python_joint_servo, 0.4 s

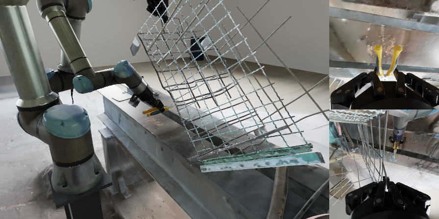R joints 111 -94 84 -107 -109 6, 505 -62 487, 51 -15 -85, -13 96 -25, 7. L joints 22 -69 126 -160 -52 -69, 468 -57 62, 64 7 -77, -11 99 1, 53. Camera -71 -892 472, 52 76 -39, 82 -57 0
right.servo_j([1.936, -1.642, 1.469, -1.870, -1.910, 0.107])
right.gripper.move(0.007)
left.servo_j([0.380, -1.196, 2.191, -2.801, -0.906, -1.201])
left.gripper.move(0.053)

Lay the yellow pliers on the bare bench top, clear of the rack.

right.gripper.move(0.000)
left.servo_j([0.414, -1.255, 2.264, -2.768, -0.894, -1.278])
left.gripper.move(0.013)
